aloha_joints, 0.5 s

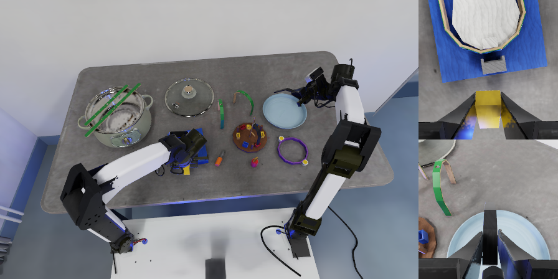R joints -22 111 95 -41 -44 -46, 484 -369 171, 59 49 -64, 62 -78 -3, 13. L joints -50 94 69 -51 -15 -45, 254 76 92, 31 1 -95, -3 -100 -2, 22. Camera -118 -3 891, 50 -2 -87, -7 -100 -2
[-0.870, 1.642, 1.197, -0.892, -0.265, -0.789, 0.25, -0.379, 1.936, 1.653, -0.708, -0.764, -0.801, 0.15]

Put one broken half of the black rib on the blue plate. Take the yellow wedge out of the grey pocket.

[-0.813, 1.732, 1.230, -0.951, -0.110, -0.724, 0.00, -0.454, 2.049, 1.525, -0.426, -0.901, -0.855, 0.00]
